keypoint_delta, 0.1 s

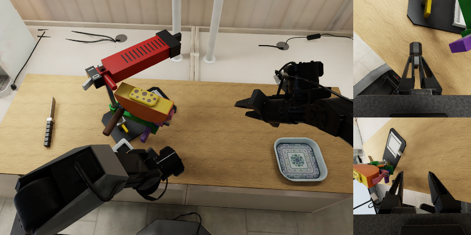R 184 536 361, -49 72 49, 74 64 -20, 41. L -118 671 271, -34 74 58, 72 -19 66, 8. Camera 774, 0 85 53, 100 0 0

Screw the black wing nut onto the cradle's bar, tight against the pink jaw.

R493506501495495498501502497 L515503495509501501520501512
